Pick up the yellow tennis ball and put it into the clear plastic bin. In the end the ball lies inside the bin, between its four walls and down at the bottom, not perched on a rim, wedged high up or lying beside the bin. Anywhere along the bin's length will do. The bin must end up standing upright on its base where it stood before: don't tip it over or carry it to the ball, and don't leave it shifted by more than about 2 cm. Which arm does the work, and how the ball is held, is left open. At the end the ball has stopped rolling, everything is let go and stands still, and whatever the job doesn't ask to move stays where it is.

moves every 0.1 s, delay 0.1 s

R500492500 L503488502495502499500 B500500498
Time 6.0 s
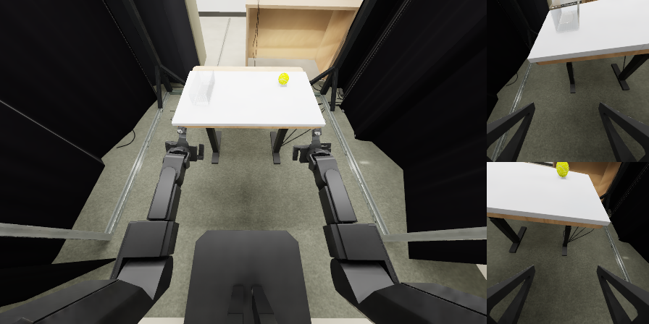C561 R571633348506554584599487501099e580608230 L440632348493555583599514500099e434608232

R499483501 L505475505491504499500
R498470502 L510452518493505499500
R498465502 L511441526493506499500
R500462503 L518445530492507498500
R501461504 L521454529491507498500
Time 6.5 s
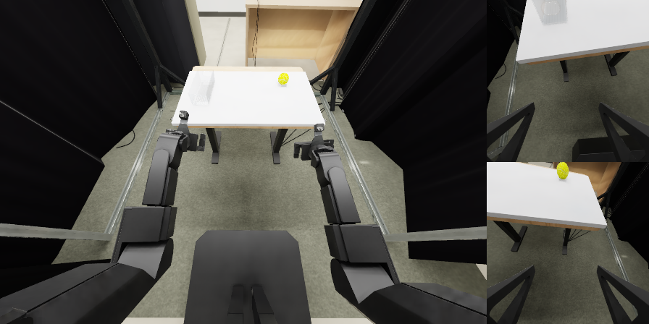C561 R570626346506556582599488502099e580608230 L446622351502574568599508489099e433606243

R502462506503500500500 L522467529491506498500
R502465508504500500500 L521481525492504499500
R502470507504500500500 L519492519492503498500
R502478505 L519497513494504498500
R502481504 L515497513495503498500
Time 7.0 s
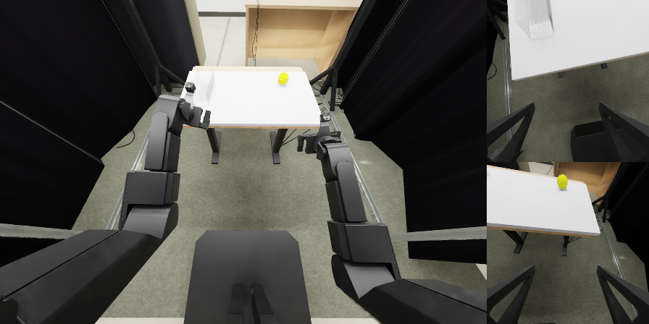C561 R570614347506556583599488502099e581608232 L455608362508583555598504479099e434599264

R503482504 L513498511495502498500
R503482505 L514498511496502499500
R503483505 L513498509497502499500e499492514
R502484505 L512499507498502499500e497492512
R502486505 L506499507498502501500
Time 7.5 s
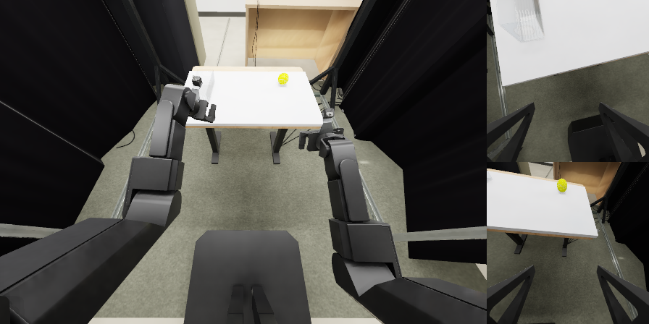C561 R570611346506556583599488502099e581608233 L460607365512586549597501476099e436595270

R502485505 L503499507497501500500
R502485505 L504498508
R502486504 L504498506499500499500
R502489504 L502500503e495495505
R503491504 L501501502e494496504
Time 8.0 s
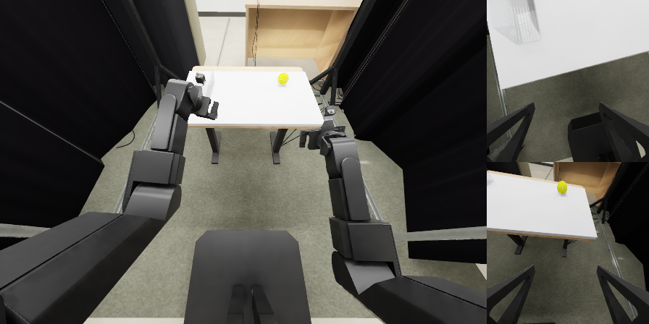C561 R570609347505556583599488502099e582608234 L463606367514588546597498474099e436593274

R503492504 L499500503
R503492504 L495499504
R501493503 L495499503
R500496502 L496499502
L498500501
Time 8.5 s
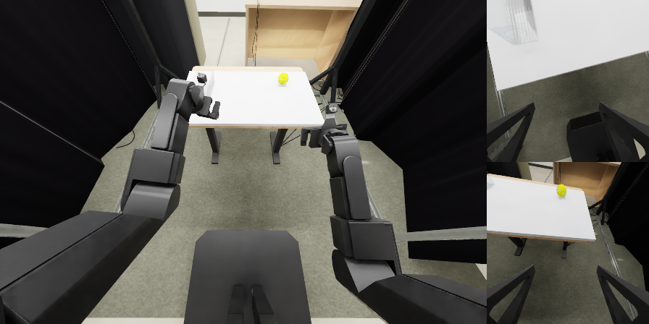C561 R571607348506554584599488501099e582608235 L462606368513588546597499474099e435592274

hold
B505501496
B510502493
B515503490
B518504488
B520505487
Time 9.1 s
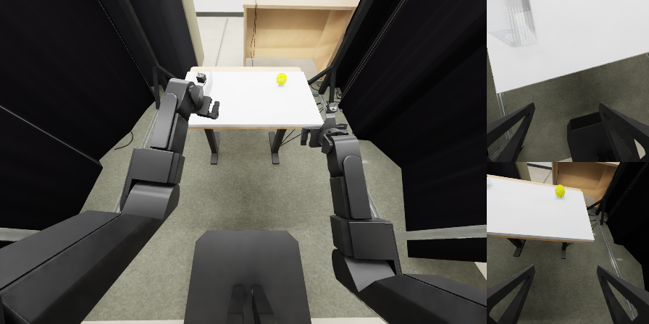C561 R571606348505554584599488501099e582607235 L462606368513588546597499474099e435592274

B520505487
B520505486
B520505486
B520505486
B520505487
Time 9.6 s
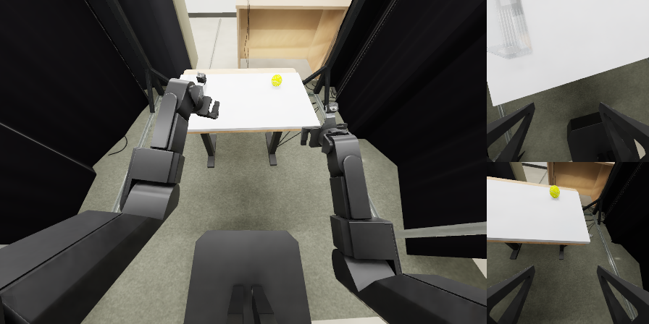C561 R571606348505554584599488501099e582607235 L462606368513588546597499474099e435592274

B520505487
B520505487
B520505487
B520505487
B520505487
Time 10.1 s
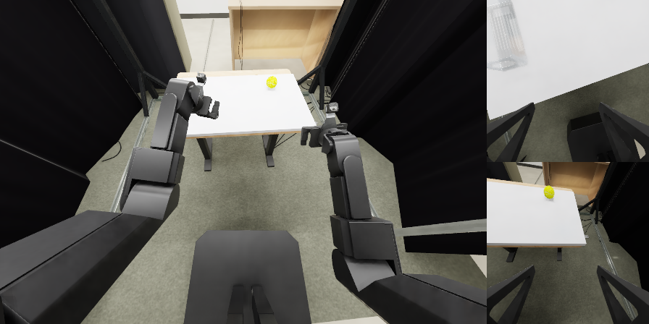C561 R571606348505554584599488501099e582607235 L462606368513588546597499474099e435592274

B520505487
B520505487
B520505487
B520505487
B520505487
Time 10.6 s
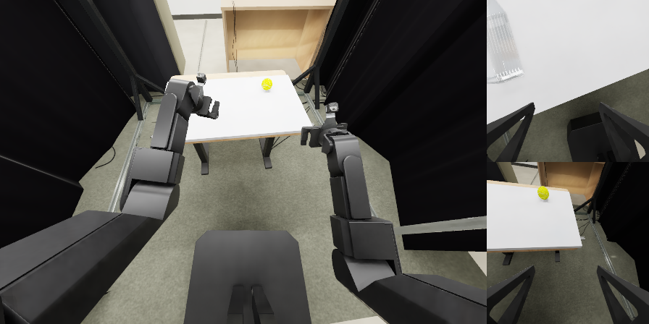C561 R571606348505554584599488501099e582607235 L462606368513588546597499474099e435592274

B520505487
B520505487
B520505487
B519505487
B519505487
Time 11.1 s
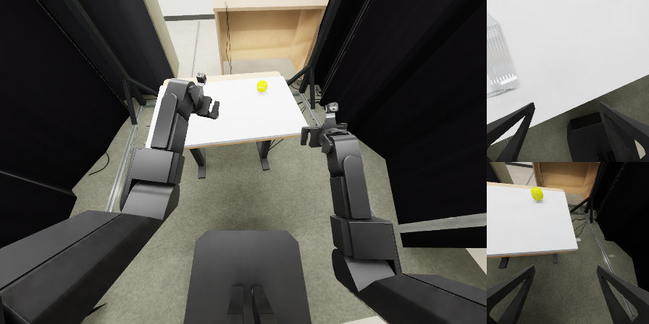C561 R571606348505554584599488501099e582607235 L462606368513588546597499474099e435592274

B519505487
B520505486
B520505486
B520505487
B520505487
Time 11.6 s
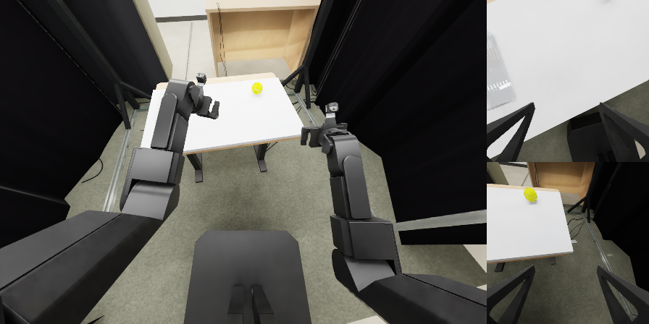C561 R571606348505554584599488501099e582607235 L462606368513588546597499474099e435592274

B520505487
B520505487
B520505487
B520505487
B520505487
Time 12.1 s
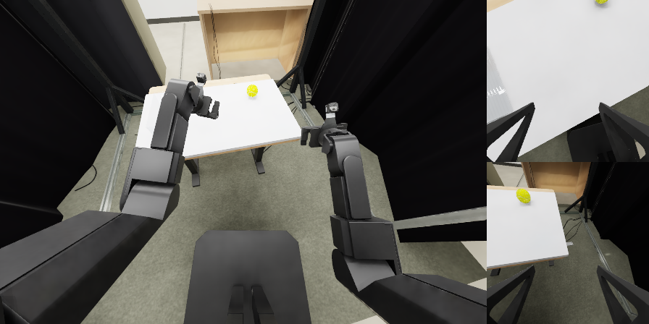C561 R571606348505554584599488501099e582607235 L462606368513588546597499474099e435592274

B519505486
B519505486
B519505486
B520505487
B520505487
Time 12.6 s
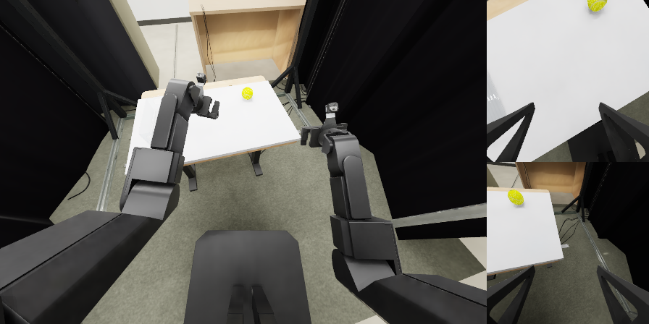C561 R571606348505554584599488501099e582607235 L462606368513588546597499474099e435592274

B520505487
B520505487
B520505487
B520504487
B520504487
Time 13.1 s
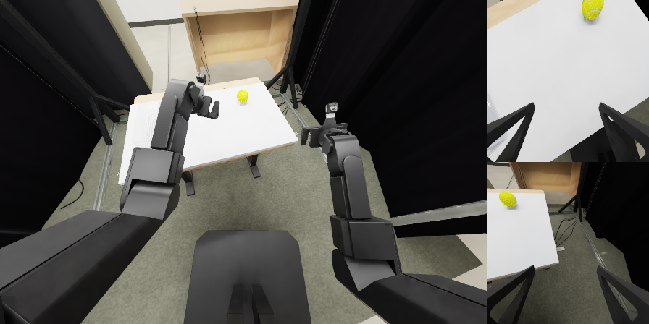C561 R571606348505554584599488501099e582607235 L462606368513588546597499474099e435592274

B520504487
B520504487
B520504487
B520503487
B520503487
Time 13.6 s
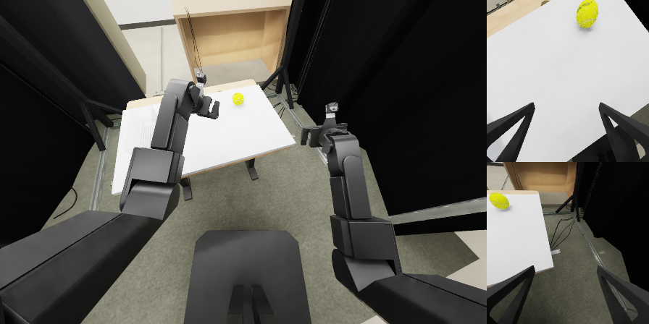C561 R571606348505554584599488501099e582607235 L462606368513588546597499474099e435592274

B520503487
B520503487
B520504487
B520504487
B520504486
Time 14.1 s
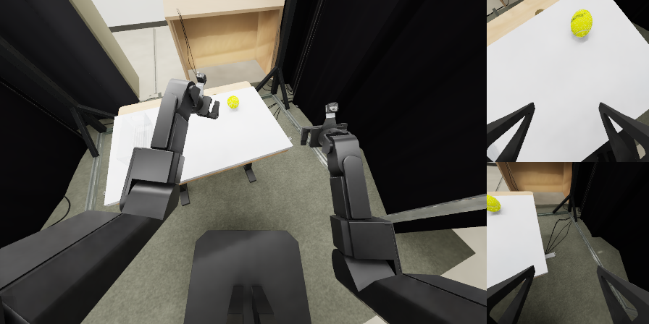C561 R571606348505554584599488501099e582607235 L462606368513588546597499474099e435592274

B520504486
B520503487
B520503487
B521503487
B521504487
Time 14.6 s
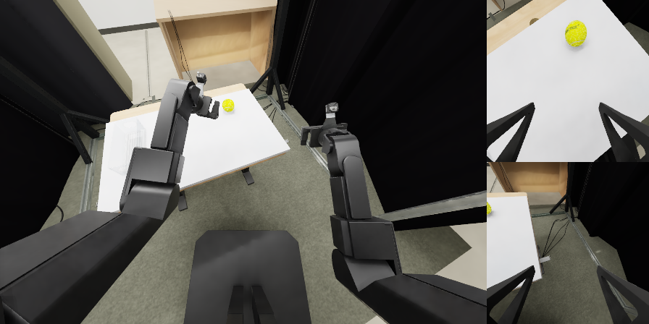C561 R571606348505554584599488501099e582607235 L462606368513588546597499474099e435592274

B521504487
B520504487
B520504487
B520504487
B520503487
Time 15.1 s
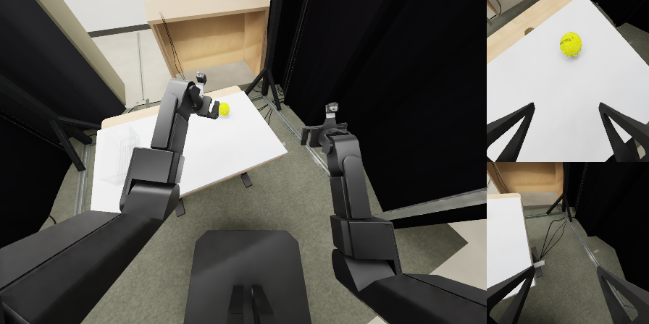C561 R571606348505554584599488501099e582607235 L462606368513588546597499474099e435592274

B520503486
B520503486
B520504486
B520504487
B520504487
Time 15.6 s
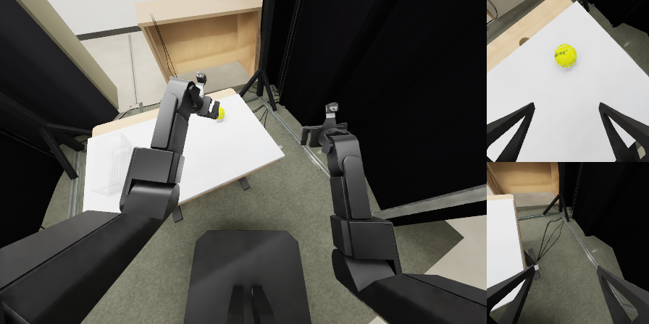C561 R571606348505554584599488501099e582607235 L462606368513588546597499474099e435592274

B521504487
B521504487
B521504487
B520504487
B515503491
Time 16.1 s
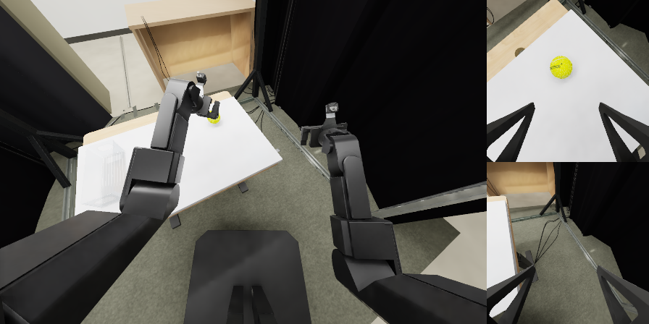C561 R571606348505554584599488501099e582607235 L462606368513588546597499474099e435592274

B510501495
B506500497
hold
hold
hold
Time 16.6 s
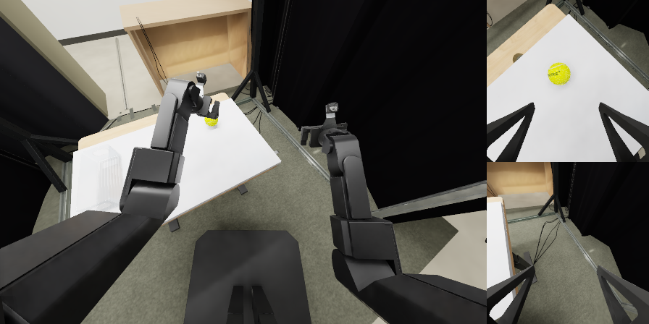C561 R571606348505554584599488501099e582607235 L462606368513588546597499474099e435592274

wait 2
L498509508
L496518515
L494528519
L493532521
L493529517497500502500
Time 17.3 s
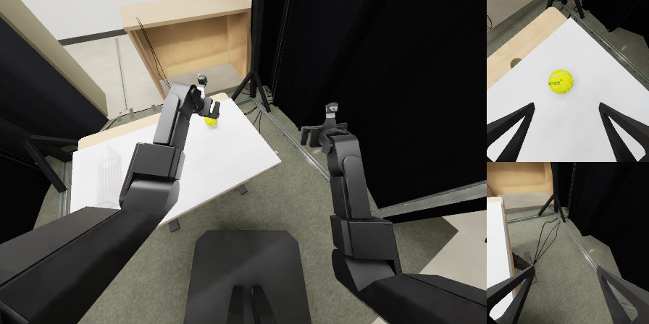C561 R571606348505554584599488501099e582607235 L462612375514587548597498474099e435590277

L495530515497500502500
L498529514
L499528511497499501500
L501522507497500501500
L503518506
